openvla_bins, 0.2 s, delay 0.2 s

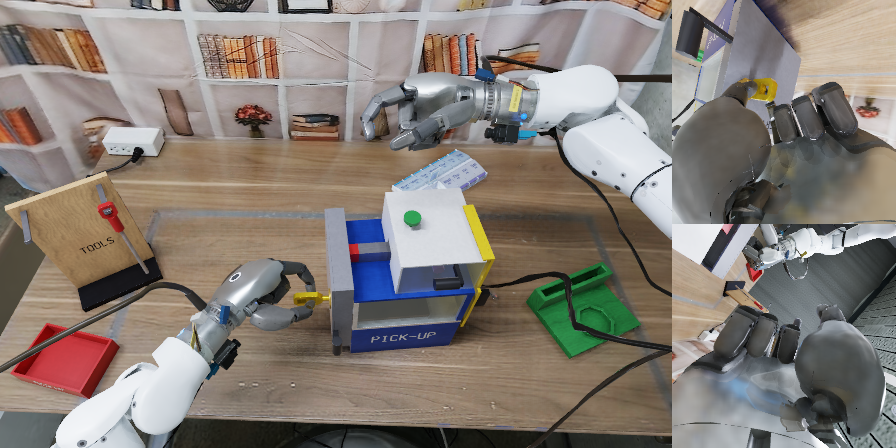R 62 -109 552, -64 72 -27, 70 41 -58, 32, tips -56 -136 238, -53 -176 237, -21 -135 138, -1 -137 134, 13 -143 127. L -36 122 706, 71 34 62, -14 -79 59, 6, tips -57 158 212, -58 173 213, -33 154 123, -15 157 118, 1 164 112. Camera 789, 0 -63 -78

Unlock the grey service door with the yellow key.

128 128 128 128 128 128 91 128 128 128 128 128 128 128 128 128 128 128 128 128 128 128 128 128 128 101 140 108 0 128 128 128 128 128 128 128 128 128 128 128 128 128 128 128
